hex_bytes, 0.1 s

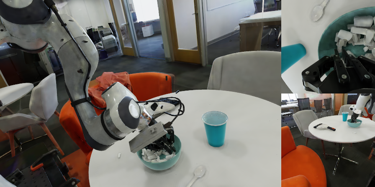R 10 502 547, 46 89 2, -89 46 3, 15. Camera 535, -9 40 91, 98 22 0

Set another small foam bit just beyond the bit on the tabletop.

800800800800800800D3D
